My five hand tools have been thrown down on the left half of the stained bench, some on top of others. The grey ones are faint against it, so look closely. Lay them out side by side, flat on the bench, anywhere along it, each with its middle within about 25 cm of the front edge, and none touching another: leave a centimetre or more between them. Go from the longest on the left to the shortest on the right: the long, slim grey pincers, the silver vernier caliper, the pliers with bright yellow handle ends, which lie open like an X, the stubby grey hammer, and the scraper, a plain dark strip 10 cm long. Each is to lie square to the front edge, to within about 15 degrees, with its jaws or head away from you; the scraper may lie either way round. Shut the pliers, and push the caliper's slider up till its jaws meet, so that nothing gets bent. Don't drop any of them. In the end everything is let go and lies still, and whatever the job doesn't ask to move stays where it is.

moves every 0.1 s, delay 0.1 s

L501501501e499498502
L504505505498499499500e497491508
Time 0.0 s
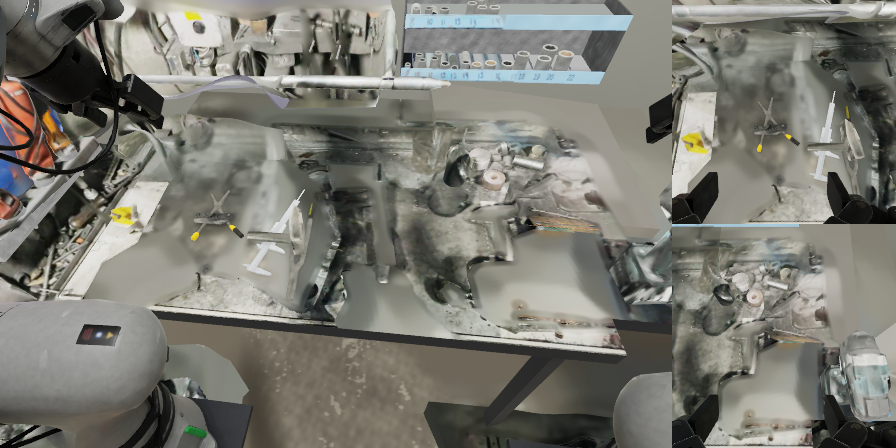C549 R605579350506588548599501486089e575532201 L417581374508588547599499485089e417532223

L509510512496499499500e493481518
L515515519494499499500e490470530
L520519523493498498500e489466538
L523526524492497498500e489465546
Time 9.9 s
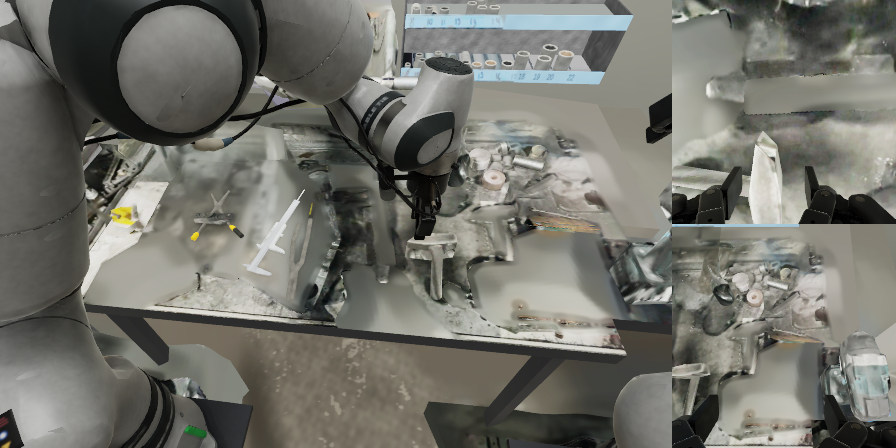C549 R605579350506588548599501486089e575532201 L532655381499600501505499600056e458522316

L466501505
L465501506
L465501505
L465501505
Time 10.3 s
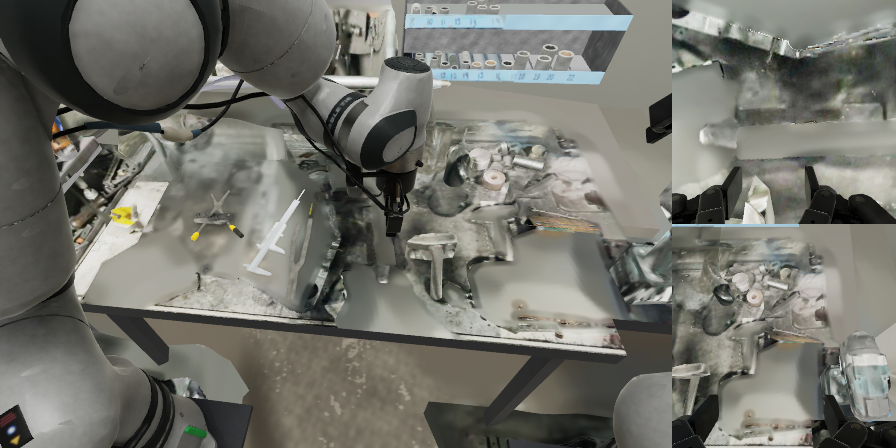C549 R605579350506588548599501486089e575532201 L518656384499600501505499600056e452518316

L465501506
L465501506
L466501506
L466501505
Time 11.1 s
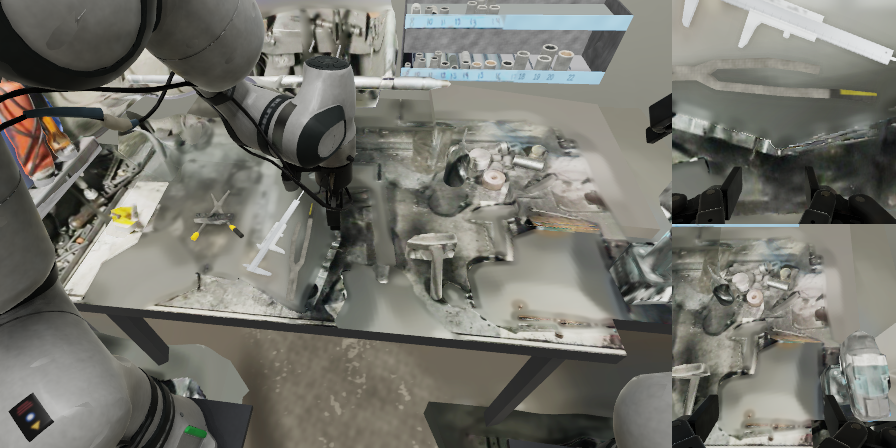C549 R605579350506588548599501486089e575532201 L488657391499600500505500600056e442514315

L466501506
L466501506
L466501505499501499500
L466501506
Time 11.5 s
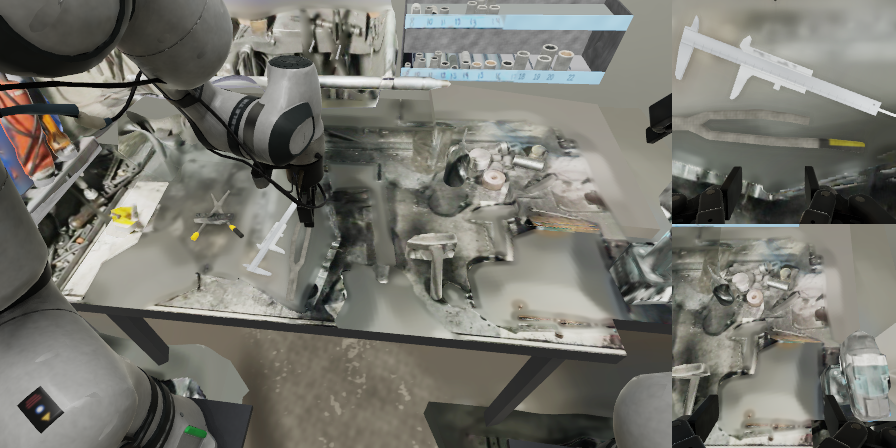C549 R605579350506588548599501486089e575532201 L474658394499600500505500600056e437512316

L466501506
L466500506
L466501505
L466501506
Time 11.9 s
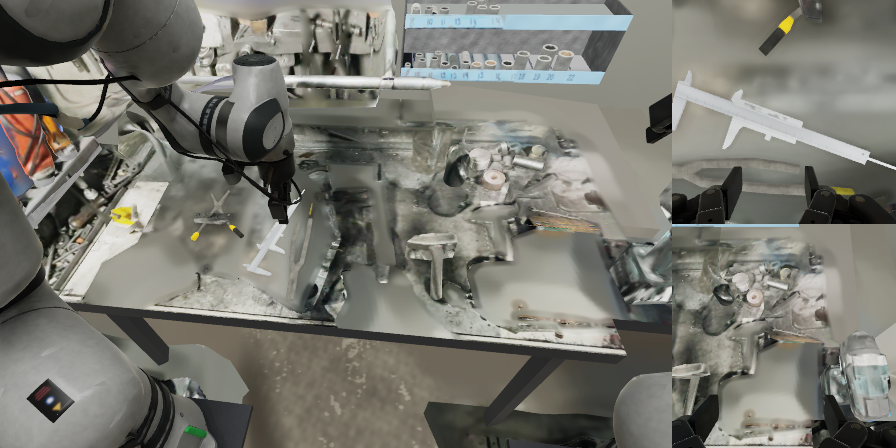C549 R605579350506588548599501486089e575532201 L459658398499600500505500600056e433512316

L466501506
L466501506
L466501506
L467502506
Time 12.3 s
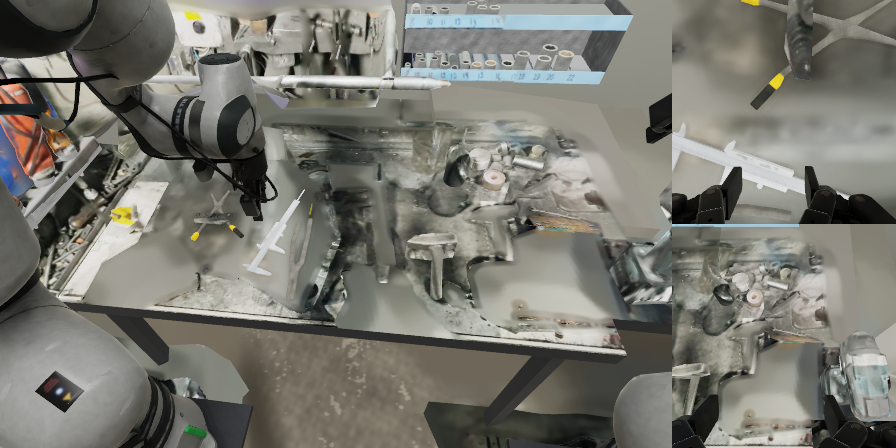C549 R605579350506588548599501486089e575532201 L445659401499600500505500600056e430512318

L467502507
L466503507
L466502508
L481501504
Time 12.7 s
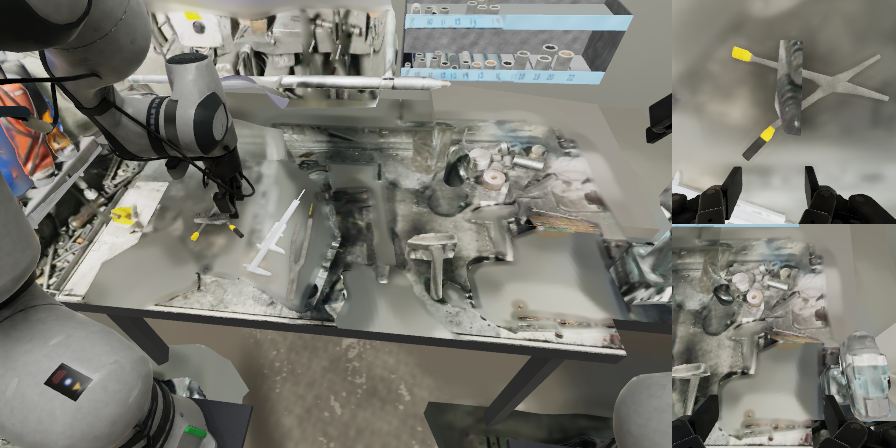C549 R605579350506588548599501486089e575532201 L430660404499600500505500600056e427512320

L485501503
L485501503
L478501504
L486501502
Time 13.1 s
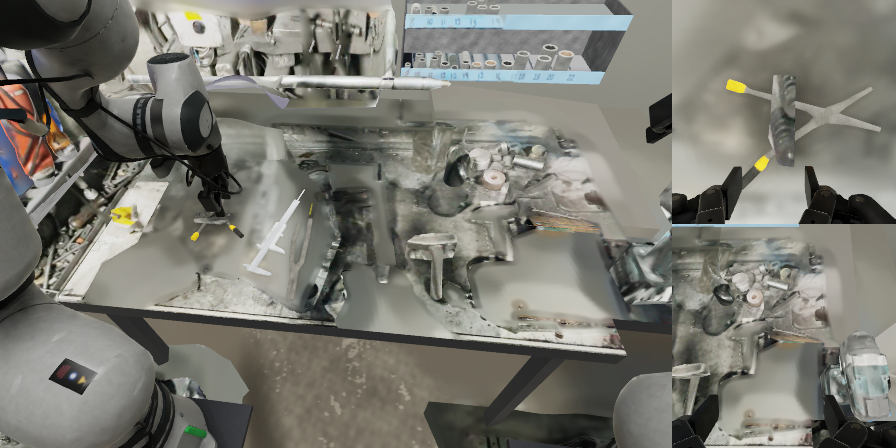C549 R605579350506588548599501486089e575532201 L422660406499600500505500600056e425513321

L493501501500501499500
L493501502
L490501502
L492501501
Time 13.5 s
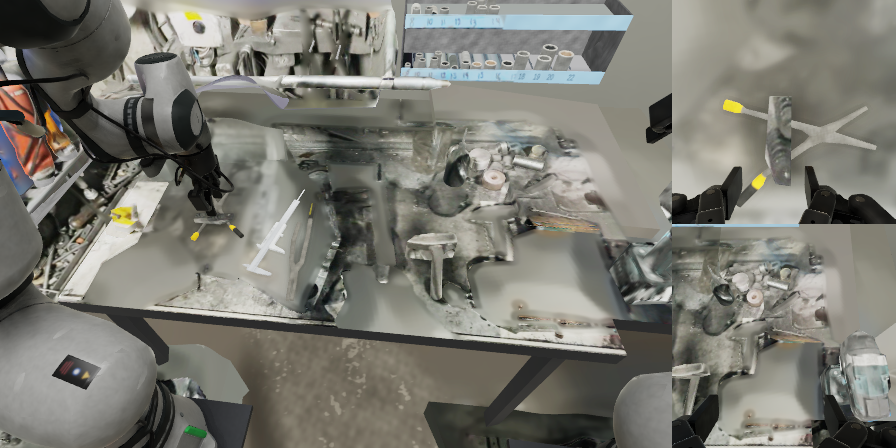C549 R605579350506588548599501486089e575532201 L417660408500600500506500600056e424513322

L494501501
L493500502
L495500501
L497500500
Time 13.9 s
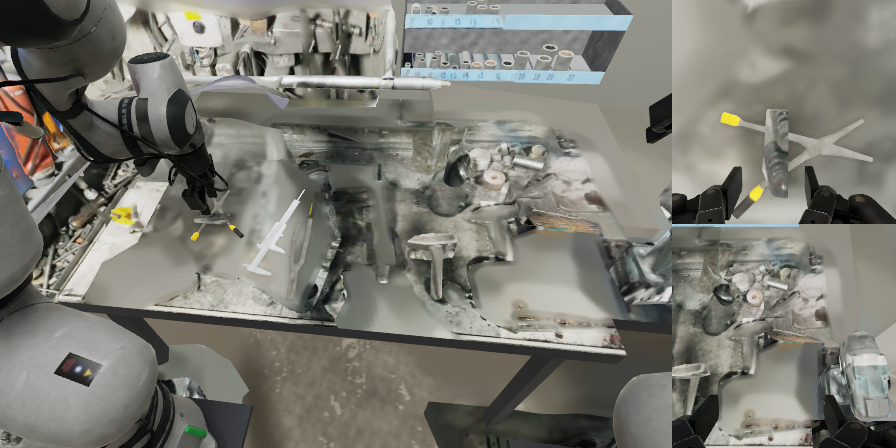C549 R605579350506588548599501486089e575532201 L414660408500600500506500600056e423514323

L497501500
L498501500
hold
hold
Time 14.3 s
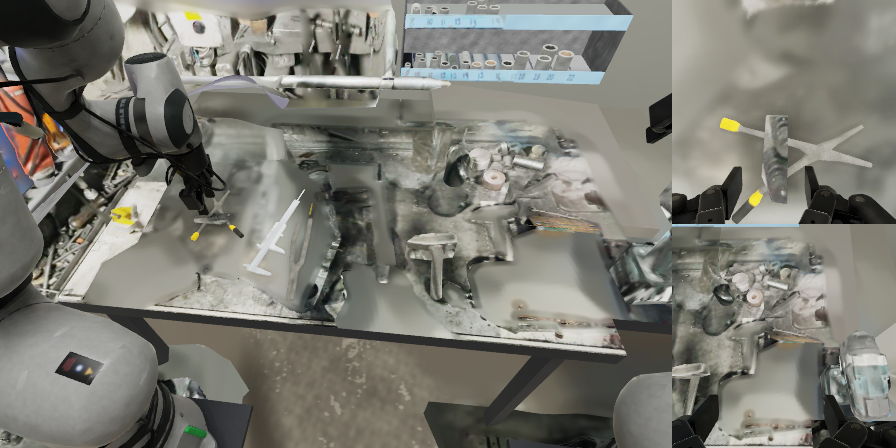C549 R605579350506588548599501486089e575532201 L413660409500600500506500600056e423514323

hold
hold
hold
hold
hold
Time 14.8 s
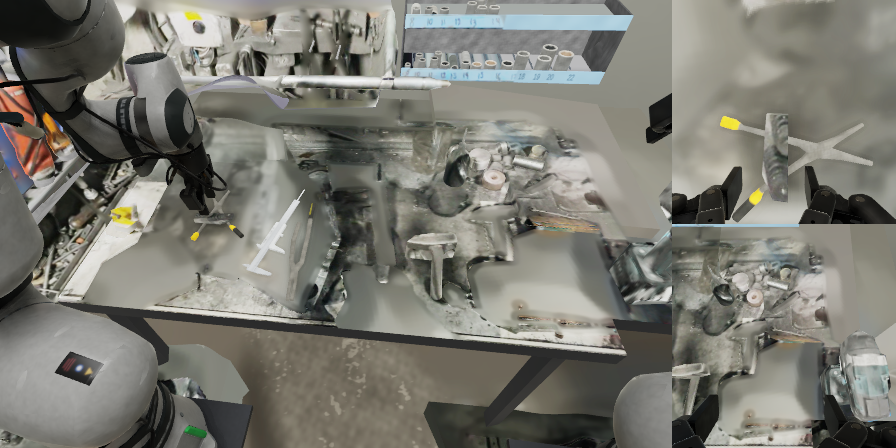C549 R605579350506588548599501486089e575532201 L414660408500600500506500600056e423514324

hold
L499513500
L500525500
L499527501
L501518502
L500508502
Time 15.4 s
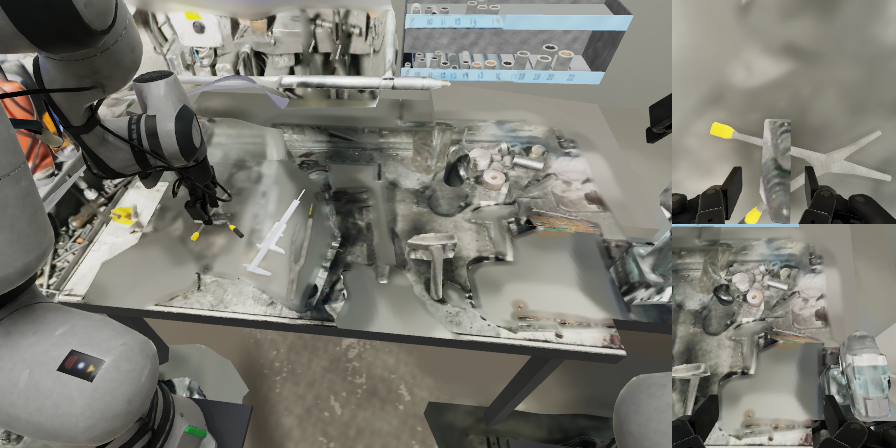C549 R605579350506588548599501486089e575532201 L414669408500600500506500600056e425518329

L499508501
L499507501500501501460
L500503501500501501460
L500500501501500500460
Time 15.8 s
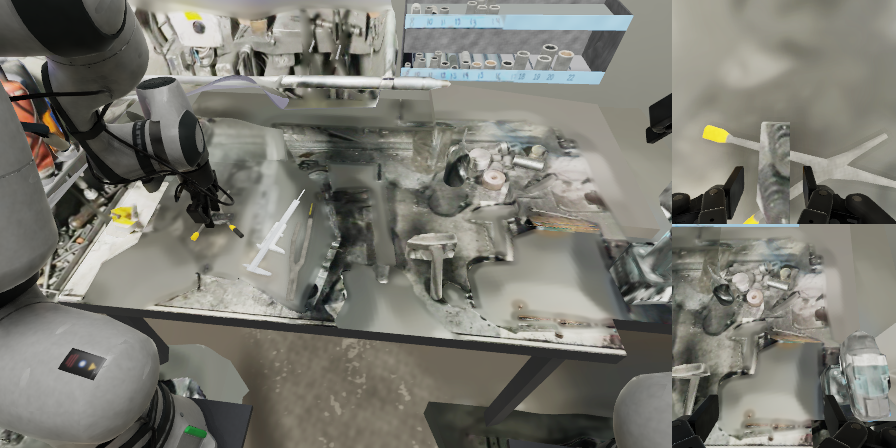C549 R605579350506588548599501486089e575532201 L414672408500600499507501600048e425519331

L499500500500500500460
L499500499500500500467
L500500499500500500473
L501487499500500500473
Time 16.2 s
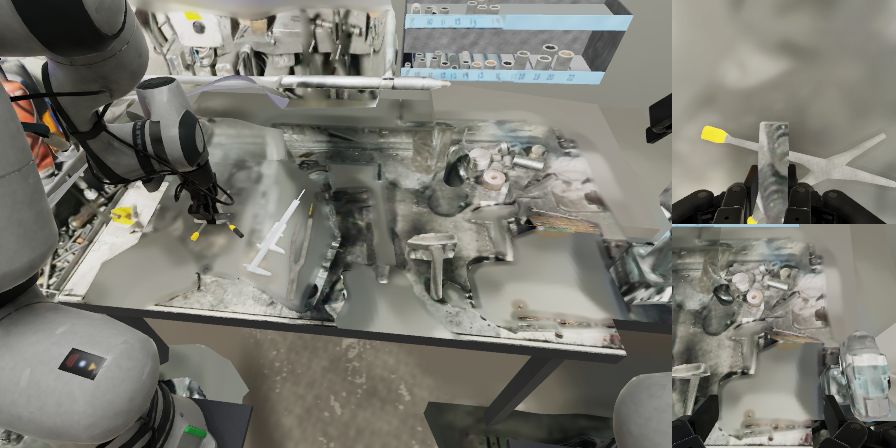C549 R605579350506588548599501486089e575532201 L413672408500600500507500600027e425518331

L503474499500500500473
L512469496500503500490
L520477492500507500490
L527491490500508501490
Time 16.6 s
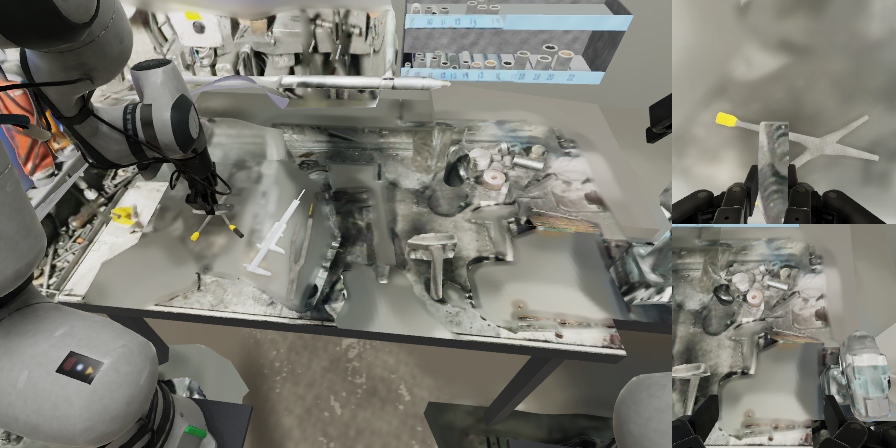C549 R605579350506588548599501486089e575532201 L417662408501600500511500599027e424514324

L528495491500508501490
L529495492500509500490
L529494491500509500490
L529495491500509500490
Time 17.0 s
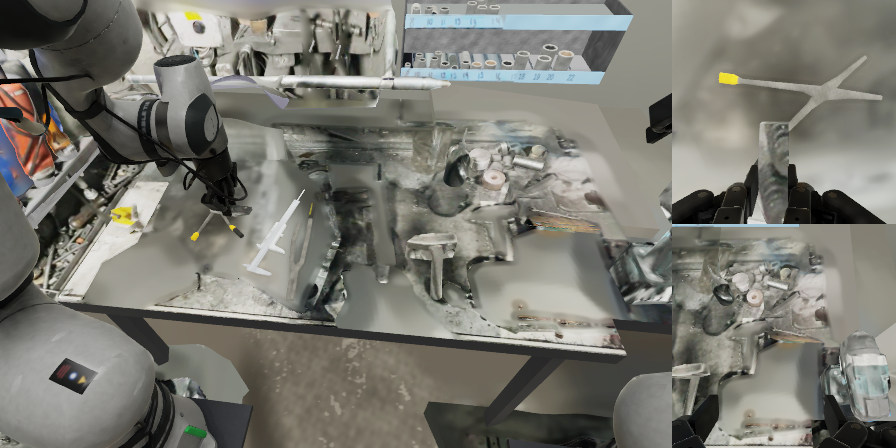C549 R605579350506588548599501486089e575532201 L429660404500600500524500597027e426512320

L529495491500509500490
L529495491500509500490
L529494490500509500490
L527495491500508500490
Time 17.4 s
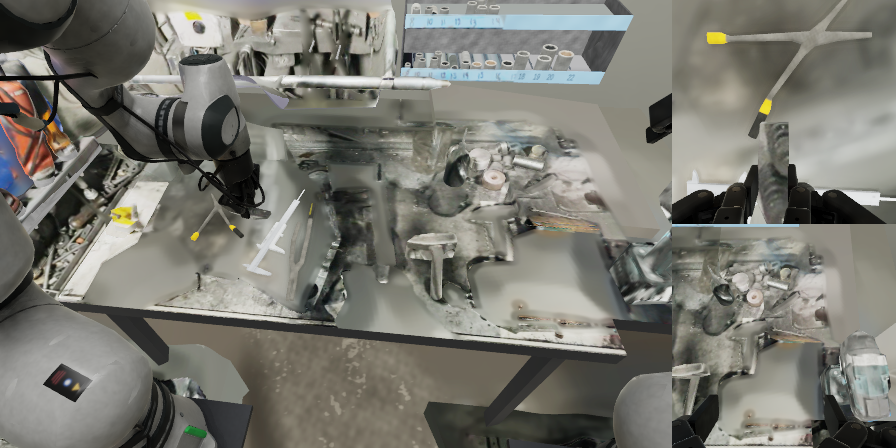C549 R605579350506588548599501486089e575532201 L441658400500600500537500593027e427511316

L522496493500506500490
L517497495500505500490
L509498497
L508498497500502500490
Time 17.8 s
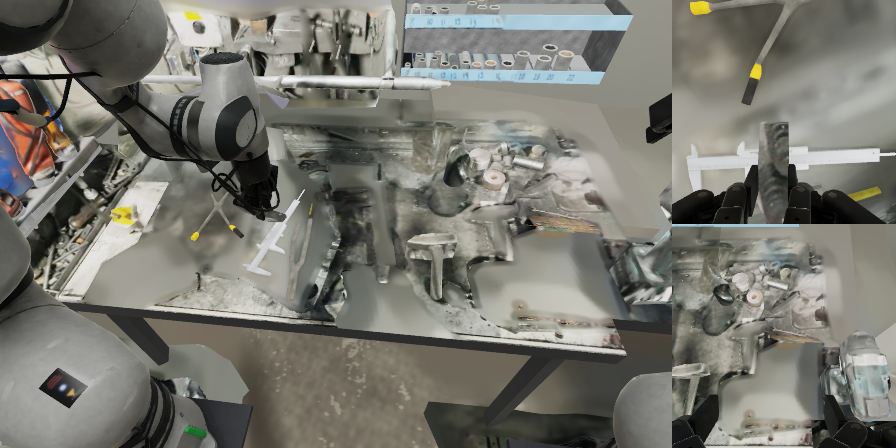C549 R605579350506588548599501486089e575532201 L450657397500600500545500589027e428510314

L507498497500502500490
L510498497500503500490
L508498498500503500490
L506498498
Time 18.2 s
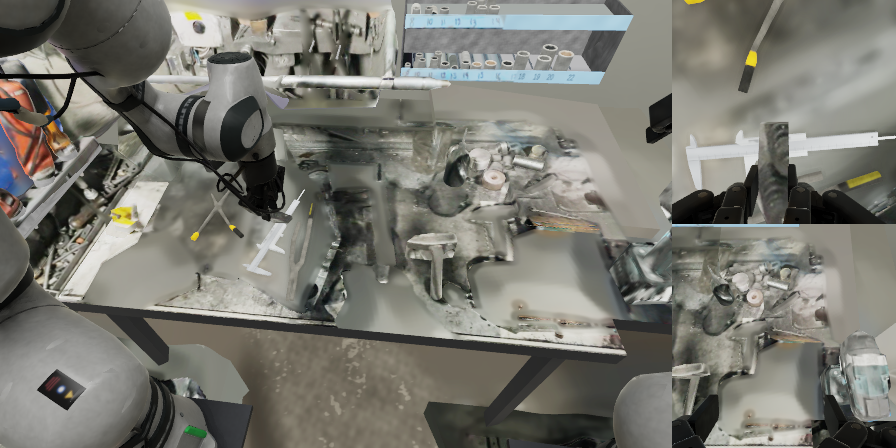C549 R605579350506588548599501486089e575532201 L453656395500600500548500588027e429510313

L507498498500502500490
L508498498
L506499498500502500490
L502499500
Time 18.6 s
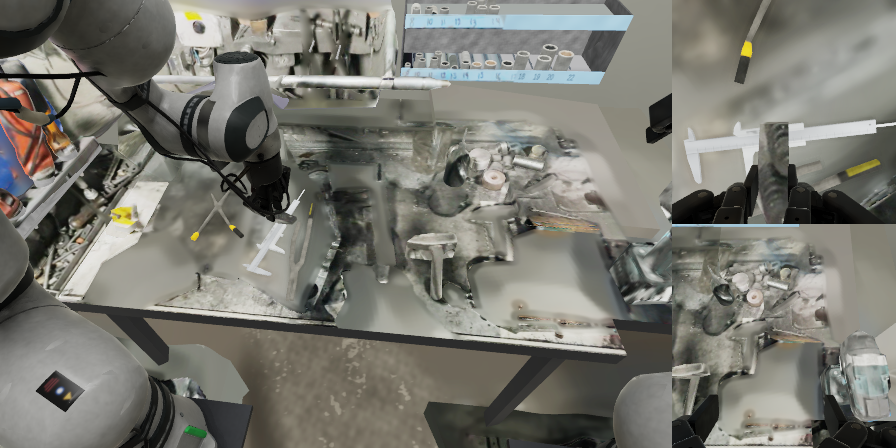C549 R605579350506588548599501486089e575532201 L456656395500600500551500586027e429510313

hold
hold
hold
L513499496500504500490
L527499492500508500490
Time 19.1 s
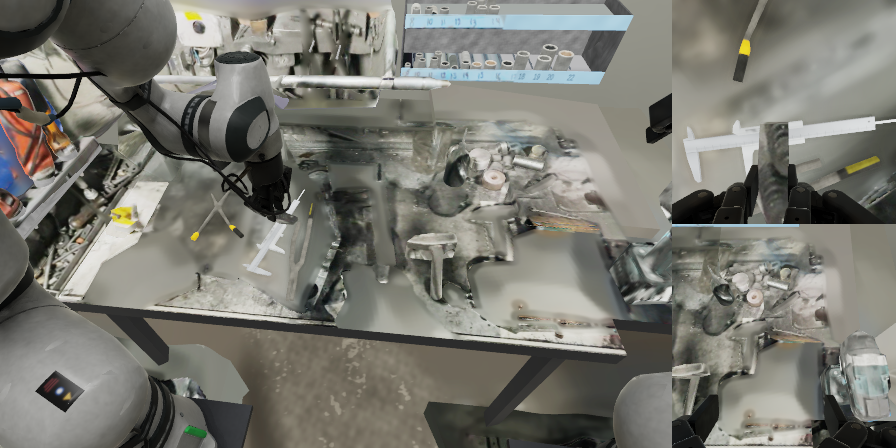C549 R605579350506588548599501486089e575532201 L457656394500600500552500585027e430510312

L537500489500510500490
L534500491500510501490
L531501492500509501490
L533501492500509500490
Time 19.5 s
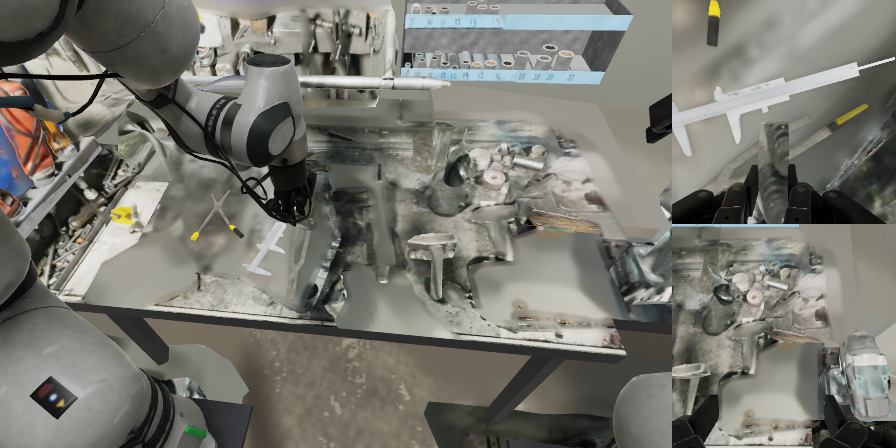C549 R605579350506588548599501486089e575532201 L470655390500600500564500577027e432510311

L534501491500510500490
L532501491500510500490
L532500491499509500490
L533501491499510500490
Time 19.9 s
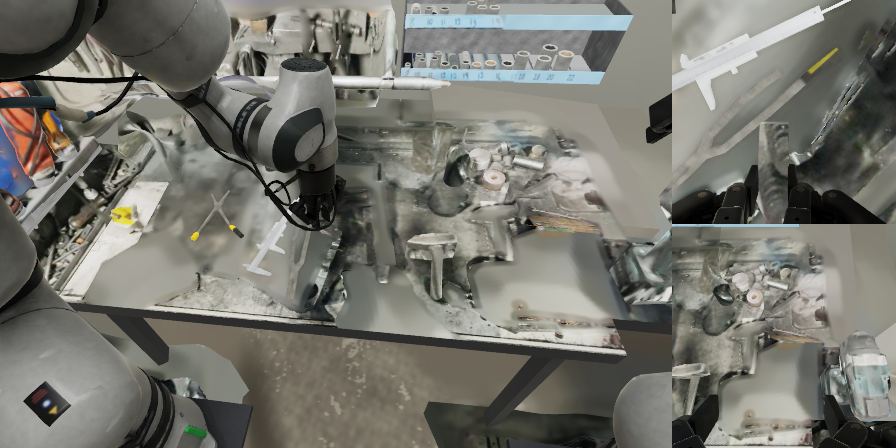C549 R605579350506588548599501486089e575532201 L484655386500600500575500567027e436511312

L533501492500510500490
L534501491500510500490
L533501491500509500490
L533500491500509500490
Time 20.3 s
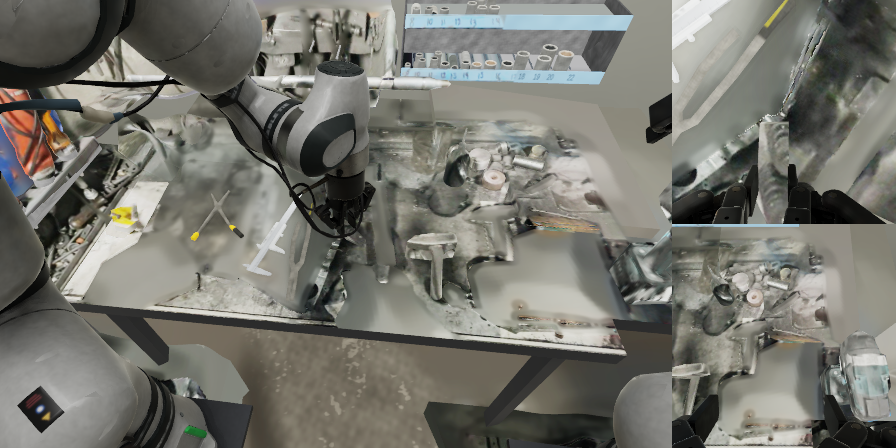C549 R605579350506588548599501486089e575532201 L498655381500600500584500555027e440512312

L532501491500510500490
L533501491500510500490
L533501492500510501490
L533501491500510501490
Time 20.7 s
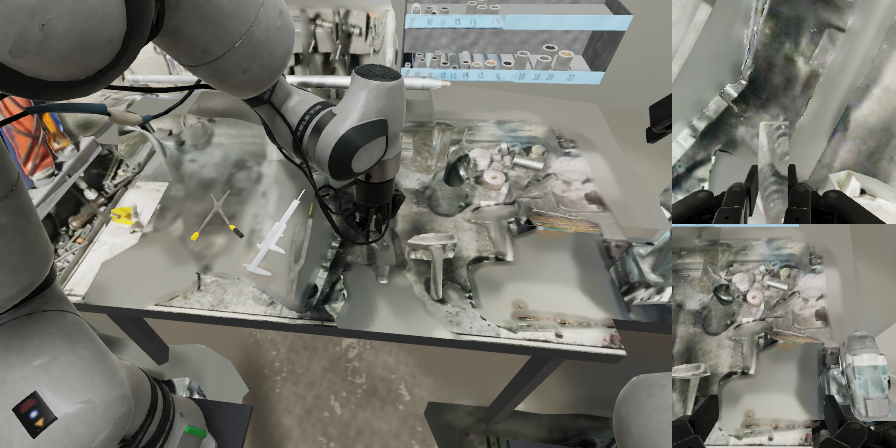C549 R605579350506588548599501486089e575532201 L511655377500600500591499541027e445514313

L534501490499509500490
L533500491499509500490
L533501492500510500490
L534501491500510500490
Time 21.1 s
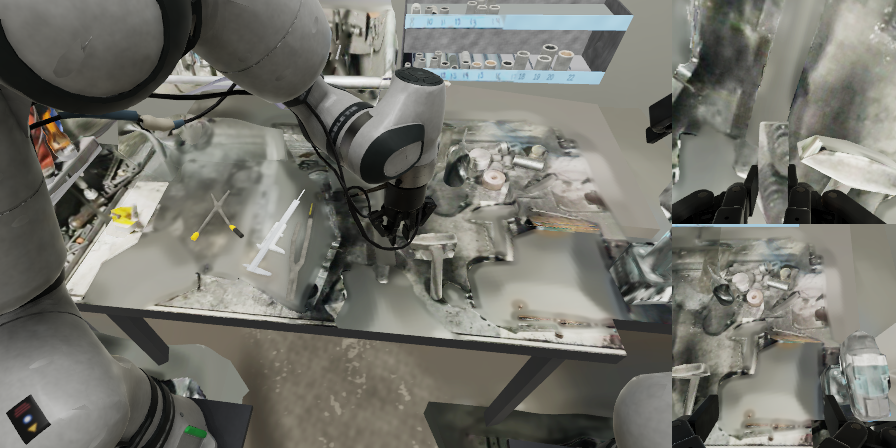C549 R605579350506588548599501486089e575532201 L525655373500600500596500528027e450517315

L533501490500510500490
L533501491500510501490
L533500492500509501490
L534501491499509500490
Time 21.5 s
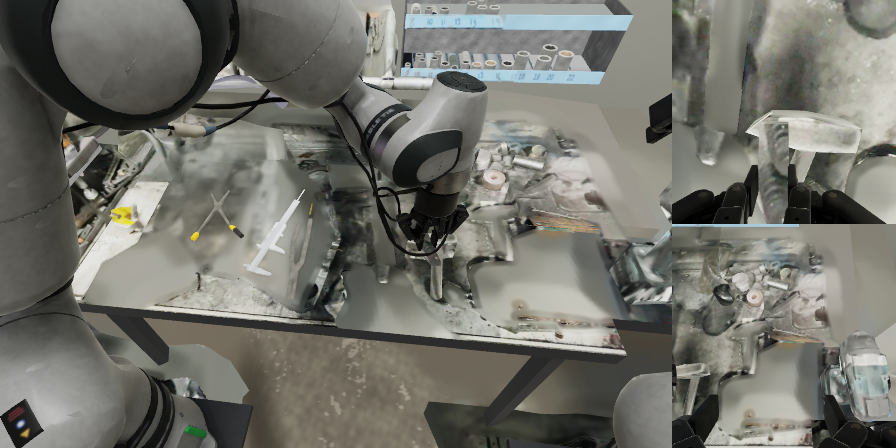C549 R605579350506588548599501486089e575532201 L538655368500600500599500513027e456520316

L533501492500510500490
L533501491500510500490
L534501490500510500490
L534501490499510500490
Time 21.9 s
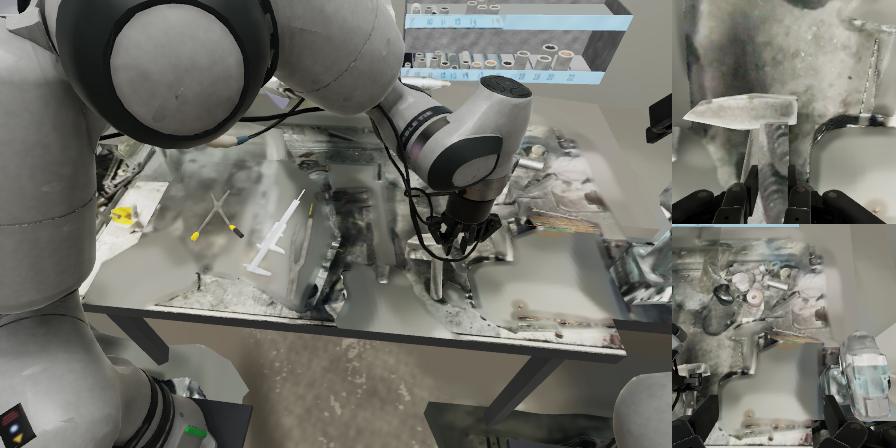C549 R605579350506588548599501486089e575532201 L552655364500600500600500498027e462525318

L530510493500509501490
L527517493500508501490
L517528496500504500490
L507533499
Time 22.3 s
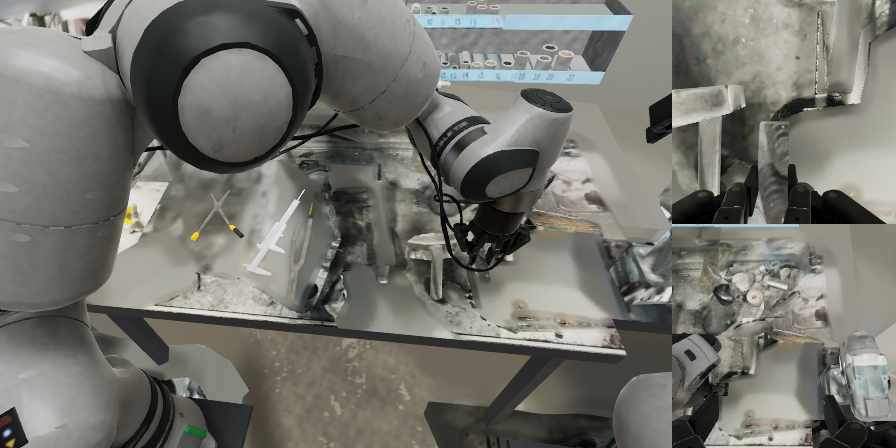C549 R605579350506588548599501486089e575532201 L563660360500600500599500486027e469532319

L501530502
L502525500
L502515500
L502512501
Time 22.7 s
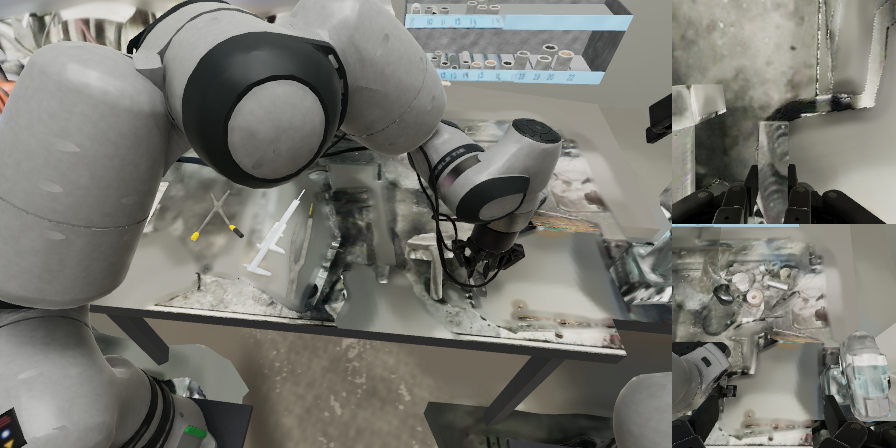C549 R605579350506588548599501486089e575532201 L564671360500600499599500486027e473538322

L501507500500500500518
L502504500500500500518
L501502499500500500518
L501502500500500500511
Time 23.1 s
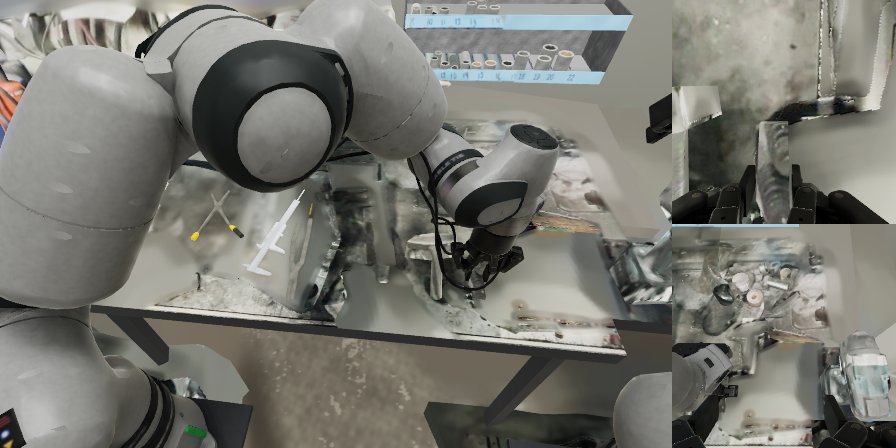C549 R605579350506588548599501486089e575532201 L564673360500600499599500486038e474539322

L501488500
L501474500
L499463498
L498465497
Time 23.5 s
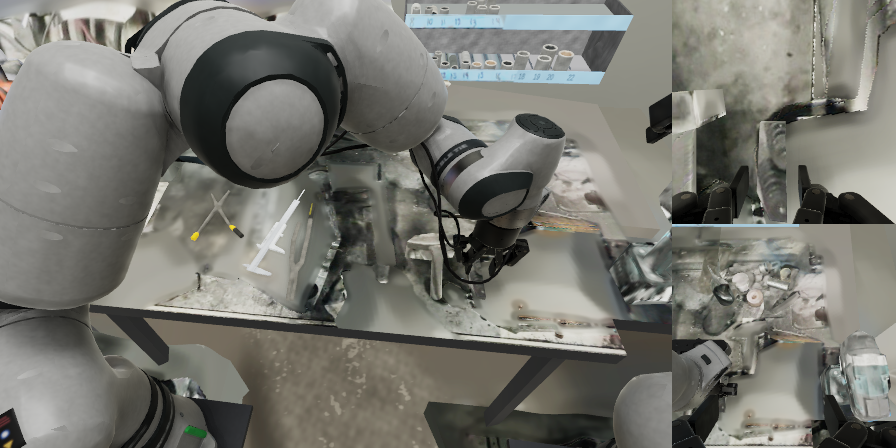C549 R605579350506588548599501486089e575532201 L564667361500600500599500486045e472537321

L499470498
L500470499
L500481498
L499495498
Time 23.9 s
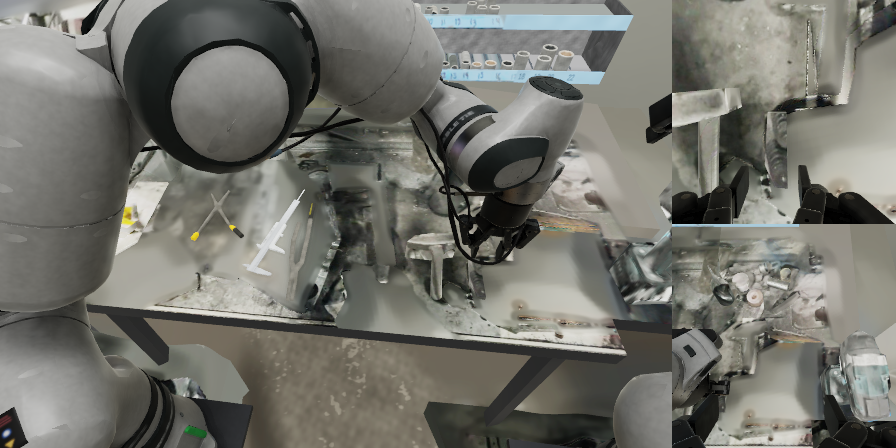C549 R605579350506588548599501486089e575532201 L564653361500600500599500486045e468531318

L500506498
L501503499
hold
hold
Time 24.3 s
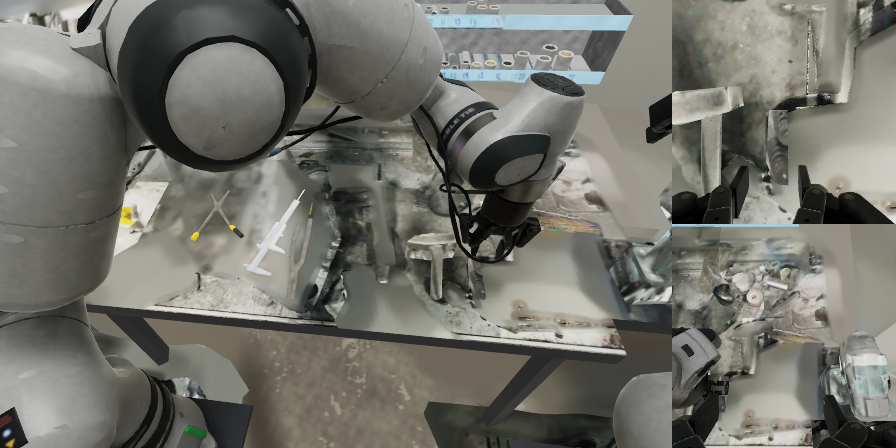C549 R605579350506588548599501486089e575532201 L564653361500600500599500486045e468530318

hold
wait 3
L486501504
L473502509500499500500
L463502512
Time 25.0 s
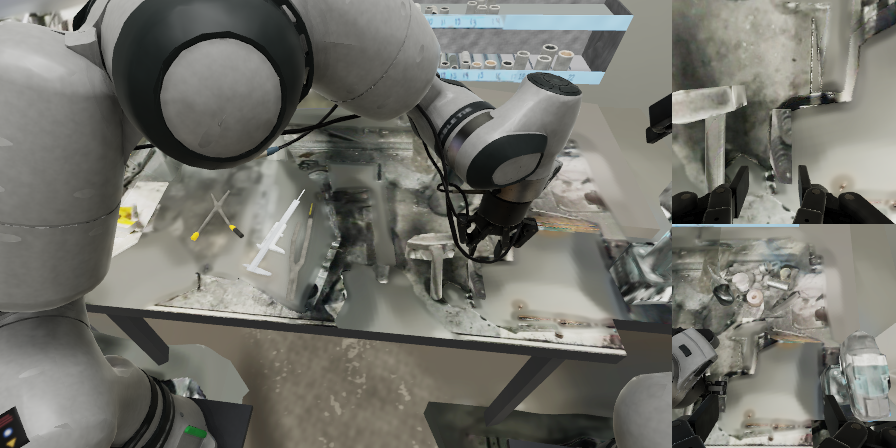C549 R605579350506588548599501486089e575532201 L561654361499600499599500486045e466529318

L465501511501498499500
L468502508501498500505
L467502509500499500505
L467502510500499500505
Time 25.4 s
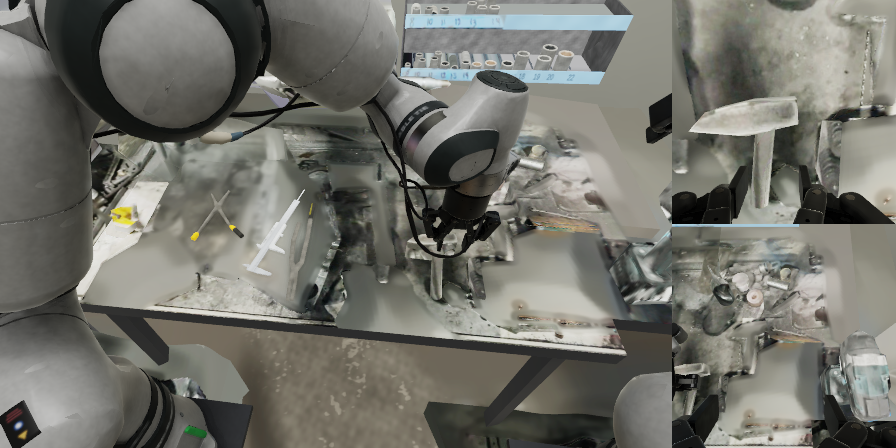C549 R605579350506588548599501486089e575532201 L547654366499600500599501488048e459523318

L466502511500498499500
L467502509
L467502510500499500500
L467501511501498500500
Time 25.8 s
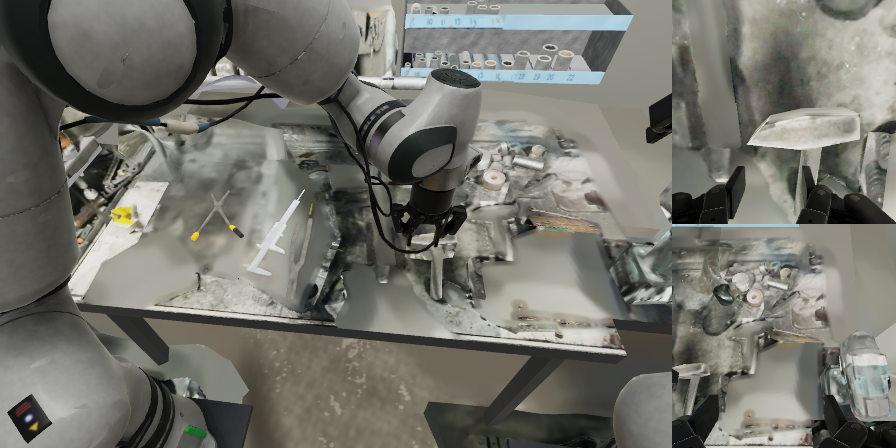C549 R605579350506588548599501486089e575532201 L533655371500600499600500490051e453519317

L467501510
L467502509500499499505
L466502510500498500505
L467502511500498500505
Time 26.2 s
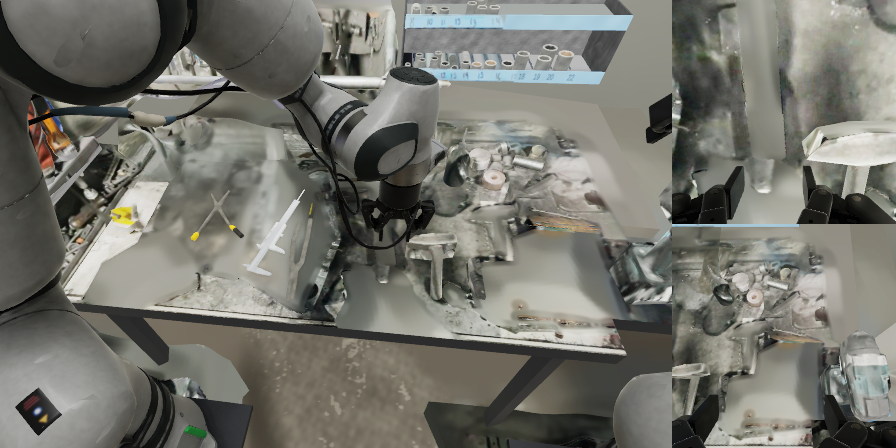C549 R605579350506588548599501486089e575532201 L519656376500600499600500493054e448516316

L468501510
L467501509500499499500
L466502510501498499500
L467502510
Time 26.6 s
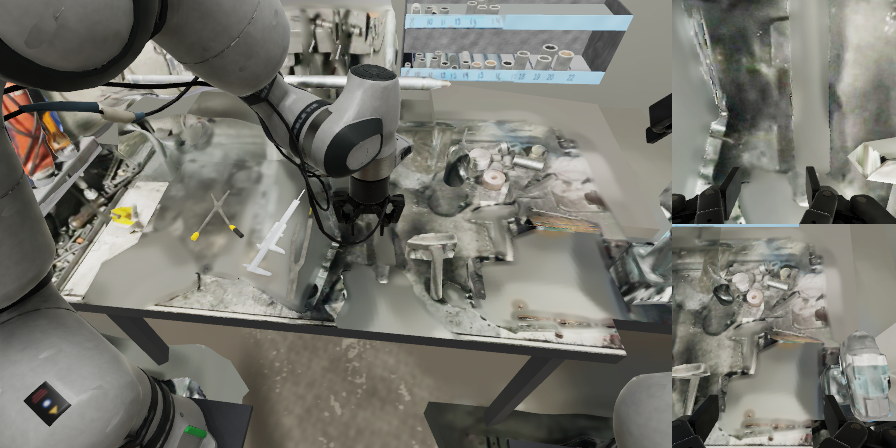C549 R605579350506588548599501486089e575532201 L505657380500600499600500495057e443514316

L468502510500499500500
L468501510500498500500
L467501511
L467501510501499500505
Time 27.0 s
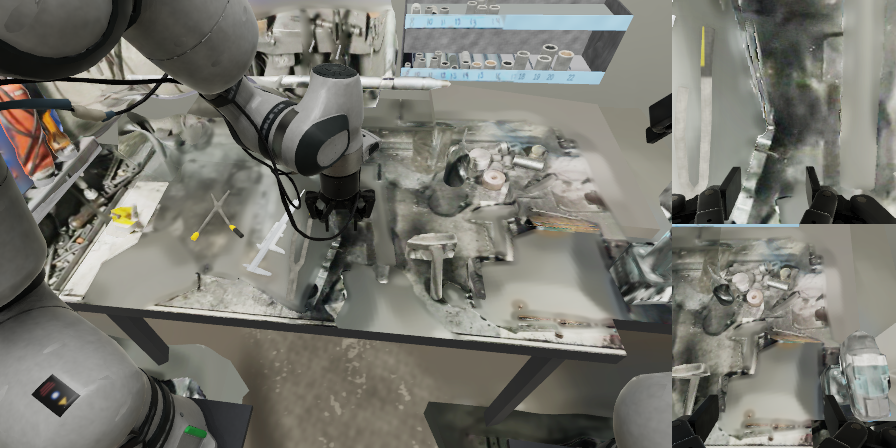C549 R605579350506588548599501486089e575532201 L491658385500600500600500498057e439513316

L467502510500498500506
L467502510500498500506
L467502510
L467501510500499500500
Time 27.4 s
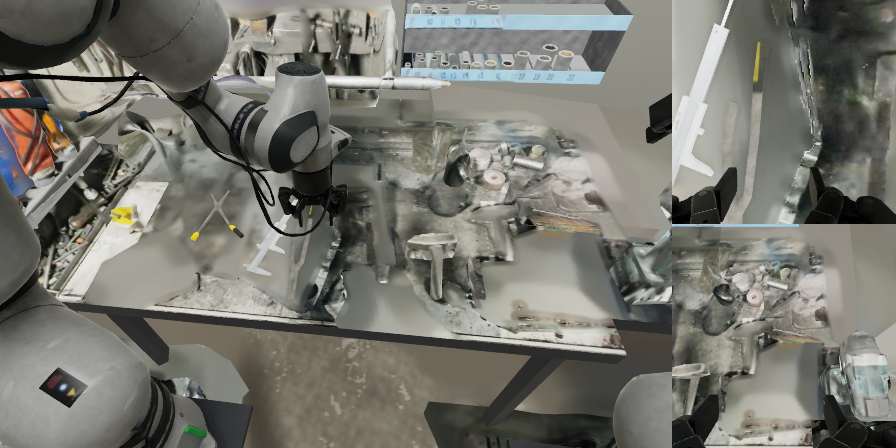C549 R605579350506588548599501486089e575532201 L477659390500600500600500500064e435512316

L467501510500498500500
L468501510
L468502510501499500500
L468502510501498499500
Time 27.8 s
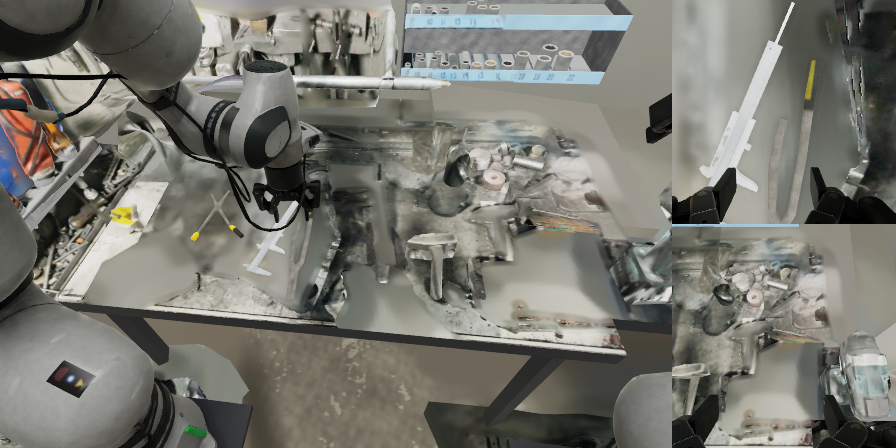C549 R605579350506588548599501486089e575532201 L464660394499600499600501502064e431512317

L467502510
L467501510500499500506
L467501511500498500506
L468502511500498500505
